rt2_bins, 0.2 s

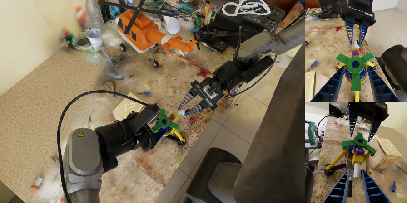R 233 -95 119, 36 80 -47, 92 -23 31, 26. L 269 7 147, -30 -80 -52, -94 35 1, 48. Camera 156 215 733, 27 -40 -88, -82 -57 0

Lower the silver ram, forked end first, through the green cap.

0 118 115 147 144 138 118 187 138 154 131 142 109 111 152
